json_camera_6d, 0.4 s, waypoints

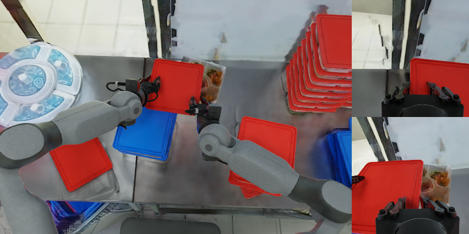R 79 -75 1170, -13 -48 87, 99 4 17, 32. L -84 -157 1205, 24 -47 85, 97 10 -22, 37. Camera 1261, 0 -41 -91
{"right": {"position": [0.079, -0.075, 1.170], "rotation": [0.113, -0.878, -0.464, 0.985, 0.038, 0.168], "gripper": 0.032}, "left": {"position": [-0.084, -0.157, 1.205], "rotation": [-0.016, -0.879, -0.476, 0.971, 0.100, -0.218], "gripper": 0.037}}

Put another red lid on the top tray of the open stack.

{"right": {"position": [0.094, -0.082, 1.178], "rotation": [0.137, -0.875, -0.464, 0.984, 0.068, 0.164], "gripper": 0.030}, "left": {"position": [-0.054, -0.164, 1.213], "rotation": [-0.012, -0.881, -0.473, 0.965, 0.113, -0.235], "gripper": 0.034}}
